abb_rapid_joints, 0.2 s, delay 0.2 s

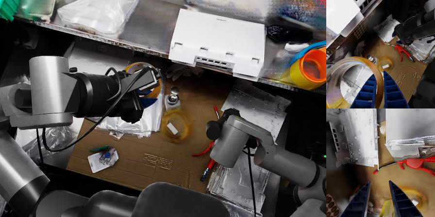R joints -64 -52 54 -124 -52 97 90, 397 -135 129, 39 -8 -92, -90 20 -39, 38. L joints -69 80 -13 -128 -74 -83 -108, 335 102 395, 38 -52 -76, -81 -59 0, 12. Camera 135 14 1062, 26 7 -96, 27 -96 0
T_ROB_R: MoveAbsJ [-63.9,-52.3,54.4,-124.0,-51.5,96.8,90.2], vmax, fine, tool0;
T_ROB_R: g_MoveTo 37.5;
T_ROB_L: MoveAbsJ [-69.1,79.5,-13.3,-127.7,-74.2,-83.5,-108.2], vmax, fine, tool0;
T_ROB_L: g_MoveTo 11.8;

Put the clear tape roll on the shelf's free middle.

T_ROB_R: g_MoveTo 38.2;
T_ROB_L: MoveAbsJ [-94.6,76.9,-32.5,-103.5,-72.3,-89.6,-101.3], vmax, fine, tool0;
T_ROB_L: g_MoveTo 0.0;
